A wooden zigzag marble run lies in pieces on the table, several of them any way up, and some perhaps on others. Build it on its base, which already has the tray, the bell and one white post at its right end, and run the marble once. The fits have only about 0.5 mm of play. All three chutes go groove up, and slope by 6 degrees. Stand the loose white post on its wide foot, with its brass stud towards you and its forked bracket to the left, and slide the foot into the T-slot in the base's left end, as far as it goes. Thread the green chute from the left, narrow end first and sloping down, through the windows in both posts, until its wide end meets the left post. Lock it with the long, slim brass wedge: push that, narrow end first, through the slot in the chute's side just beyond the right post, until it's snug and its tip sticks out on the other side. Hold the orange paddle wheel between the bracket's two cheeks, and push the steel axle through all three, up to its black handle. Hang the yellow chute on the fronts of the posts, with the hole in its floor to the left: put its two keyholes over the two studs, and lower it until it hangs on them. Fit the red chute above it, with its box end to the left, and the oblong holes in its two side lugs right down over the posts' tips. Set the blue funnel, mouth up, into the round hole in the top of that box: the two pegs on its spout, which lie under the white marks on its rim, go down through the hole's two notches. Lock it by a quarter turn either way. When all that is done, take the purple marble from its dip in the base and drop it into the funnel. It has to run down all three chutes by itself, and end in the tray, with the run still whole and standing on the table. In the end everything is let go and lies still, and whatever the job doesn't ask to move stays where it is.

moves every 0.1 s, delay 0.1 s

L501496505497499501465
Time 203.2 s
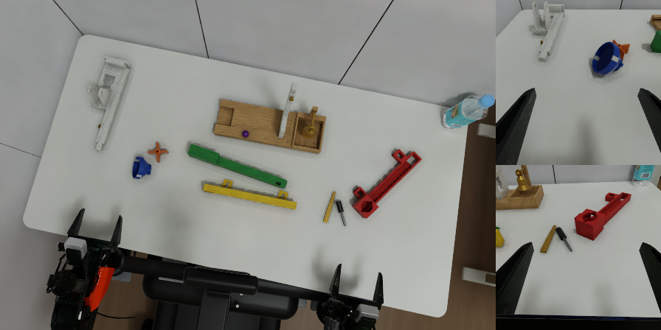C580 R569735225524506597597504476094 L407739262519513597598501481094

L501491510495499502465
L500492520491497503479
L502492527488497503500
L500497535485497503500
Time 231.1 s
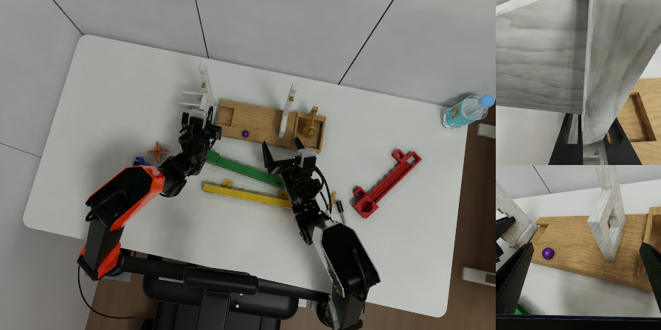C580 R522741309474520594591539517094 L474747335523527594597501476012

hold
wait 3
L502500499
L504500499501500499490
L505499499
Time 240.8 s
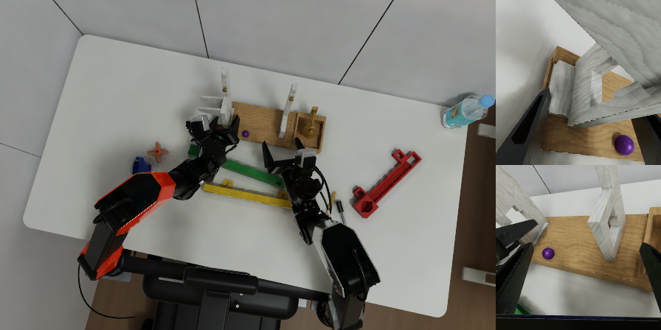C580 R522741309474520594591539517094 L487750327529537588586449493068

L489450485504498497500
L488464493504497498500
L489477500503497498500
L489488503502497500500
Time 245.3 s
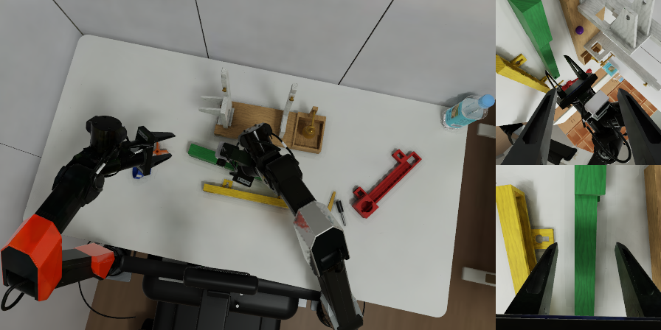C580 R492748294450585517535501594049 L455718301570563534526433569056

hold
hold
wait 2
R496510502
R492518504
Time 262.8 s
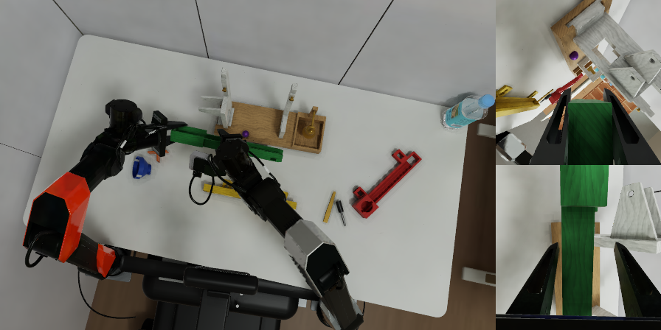C580 R483731308461561569519433571048 L461734315577556530519435573030

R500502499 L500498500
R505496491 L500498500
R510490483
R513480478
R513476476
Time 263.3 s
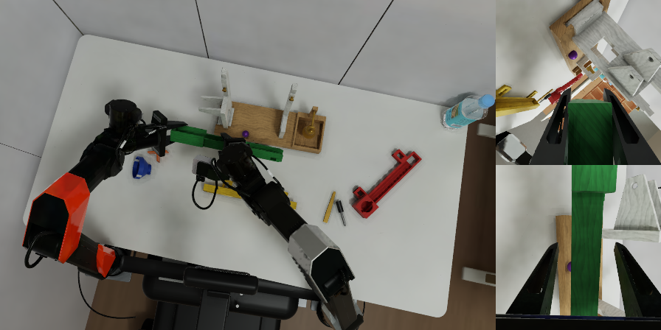C580 R485729305461562568518433572048 L461733315577556531518434573030

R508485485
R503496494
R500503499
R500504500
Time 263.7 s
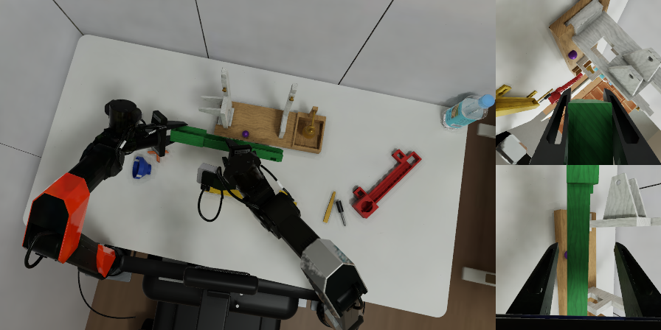C580 R488723300460561569519432571048 L461733315577556531518434573030

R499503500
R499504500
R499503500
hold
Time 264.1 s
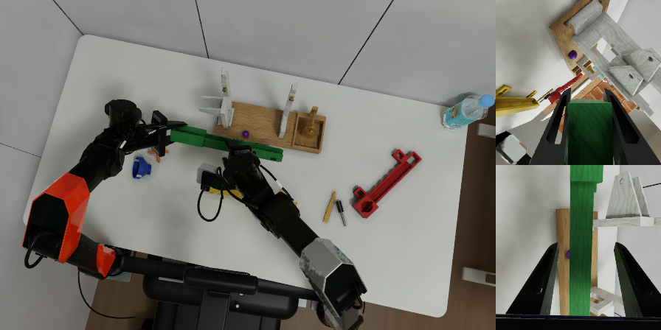C580 R488724300461561568518432571048 L461733315577556531518434573030

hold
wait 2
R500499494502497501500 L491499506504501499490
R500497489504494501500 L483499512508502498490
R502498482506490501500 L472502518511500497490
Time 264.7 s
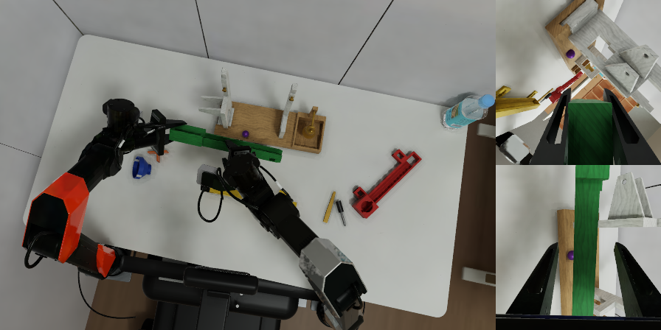C580 R488725298458561568516431571048 L459731317579551533519428567030

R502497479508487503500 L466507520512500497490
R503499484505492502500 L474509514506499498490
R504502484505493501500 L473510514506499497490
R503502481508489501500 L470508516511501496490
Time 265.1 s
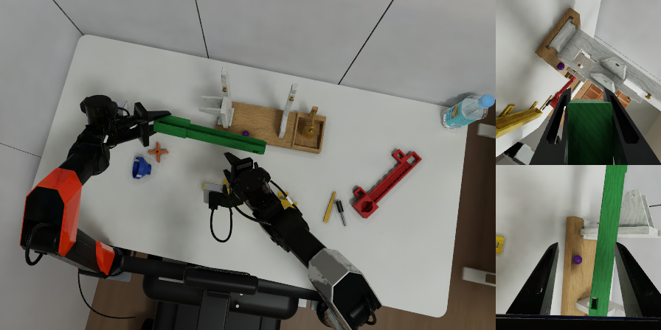C580 R487725292448554566508426567048 L450732323582543538517419556030

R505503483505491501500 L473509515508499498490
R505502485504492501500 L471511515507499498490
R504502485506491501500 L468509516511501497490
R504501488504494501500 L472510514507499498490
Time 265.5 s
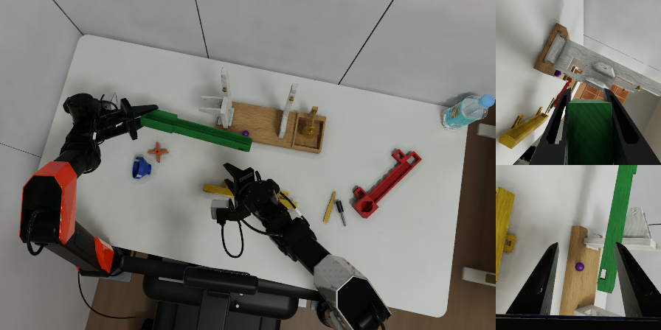C580 R487727285439549562500422562048 L441731328585532542514409540030

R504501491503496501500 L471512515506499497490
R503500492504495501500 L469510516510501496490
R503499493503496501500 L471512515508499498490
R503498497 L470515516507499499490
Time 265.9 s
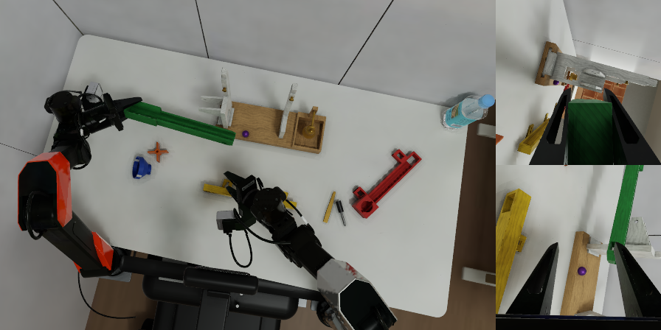C580 R488729281434546559495419559048 L429732335587520546510403523030

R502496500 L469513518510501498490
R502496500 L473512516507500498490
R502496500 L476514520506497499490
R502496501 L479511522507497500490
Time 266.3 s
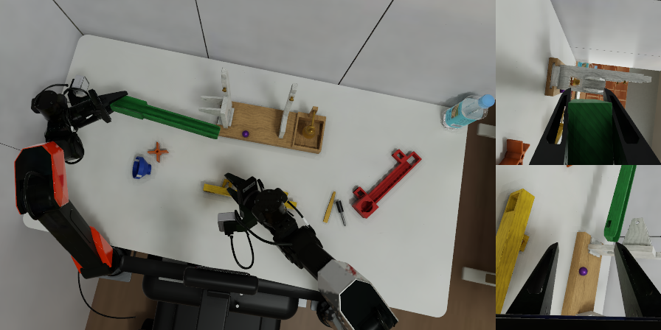C580 R488729280433546559495419558048 L421733340587512547509401508030

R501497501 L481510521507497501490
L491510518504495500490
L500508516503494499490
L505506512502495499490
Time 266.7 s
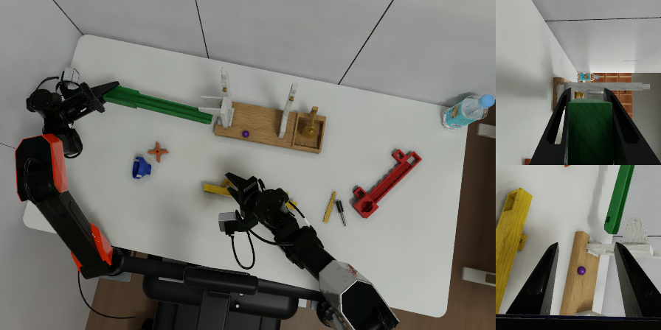C580 R489728281433545559496419558048 L416734347584508553510401498030

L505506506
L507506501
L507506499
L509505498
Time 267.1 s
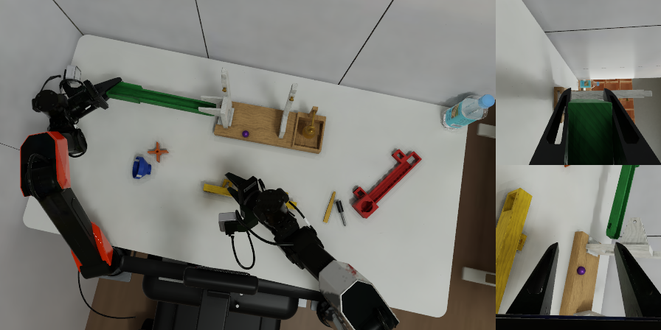C580 R489728281433545559496418558048 L418734350583506556510401496030

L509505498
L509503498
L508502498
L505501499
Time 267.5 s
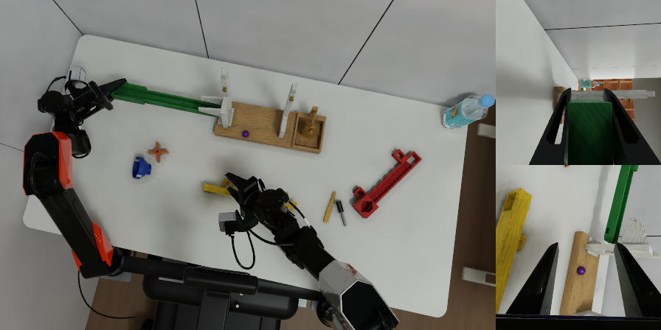C580 R489728281433545559496418558048 L421735349583506556510401497030

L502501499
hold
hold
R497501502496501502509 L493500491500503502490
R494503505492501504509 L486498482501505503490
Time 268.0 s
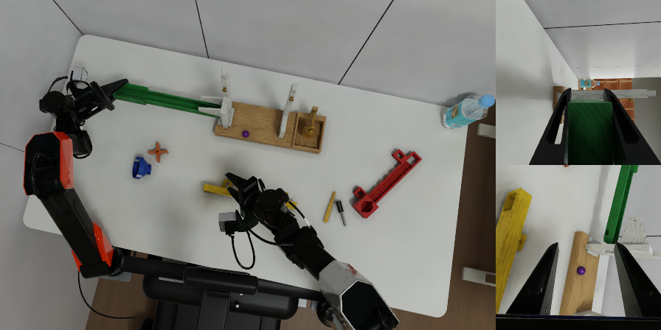C580 R488728281433545559497419559052 L422735348584507553511401495030

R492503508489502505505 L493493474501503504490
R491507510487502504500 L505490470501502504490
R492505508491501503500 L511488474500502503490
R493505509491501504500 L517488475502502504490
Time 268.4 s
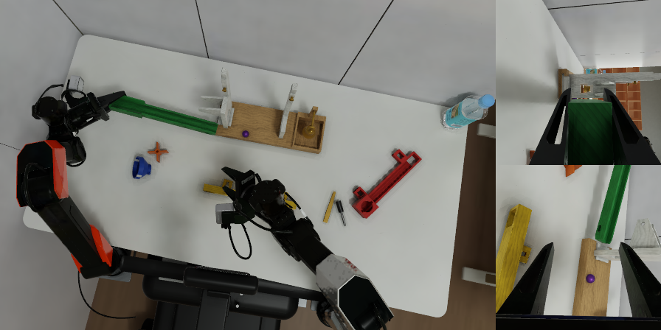C580 R486728283431548554503427568057 L420735339586511551515401495030

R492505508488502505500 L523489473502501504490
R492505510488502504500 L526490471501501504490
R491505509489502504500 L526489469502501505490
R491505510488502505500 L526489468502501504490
